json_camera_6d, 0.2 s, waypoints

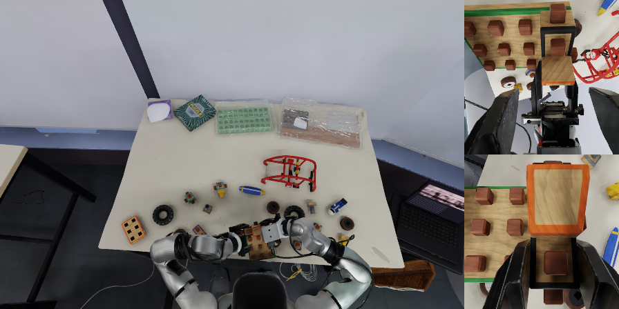R 111 267 872, -63 24 74, -19 -97 15, 31. L 56 272 809, 57 3 82, -17 -97 16, 57. Camera 1021, 0 -48 -88
{"right": {"position": [0.111, 0.267, 0.872], "rotation": [-0.756, 0.048, -0.653, -0.189, -0.971, 0.148], "gripper": 0.031}, "left": {"position": [0.056, 0.272, 0.809], "rotation": [-0.807, 0.229, 0.544, -0.170, -0.973, 0.158], "gripper": 0.057}}

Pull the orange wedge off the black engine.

{"right": {"position": [0.111, 0.266, 0.872], "rotation": [-0.756, 0.052, -0.653, -0.196, -0.969, 0.150], "gripper": 0.018}, "left": {"position": [0.058, 0.267, 0.808], "rotation": [-0.793, 0.248, 0.556, -0.191, -0.969, 0.159], "gripper": 0.056}}
